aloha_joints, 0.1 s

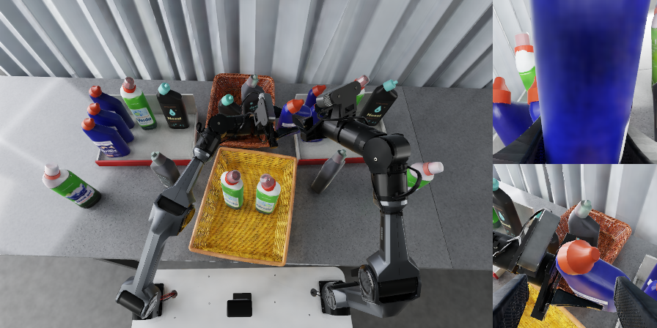R joints 6 89 -113 24 66 -21, 393 -167 379, 73 48 -49, 51 -86 -8, 64. L joints -29 145 -147 -76 55 85, 469 -158 233, 19 -97 -13, -96 -15 -24, 43. Camera -4 -8 926, 44 -1 -90, -2 -100 1
[-0.499, 2.538, -2.566, -1.324, 0.955, 1.490, 0.43, 0.113, 1.558, -1.980, 0.419, 1.143, -0.358, 0.64]

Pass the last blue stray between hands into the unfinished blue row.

[-0.500, 2.530, -2.560, -1.321, 0.952, 1.489, 0.00, 0.130, 1.574, -1.971, 0.399, 1.114, -0.350, 0.65]
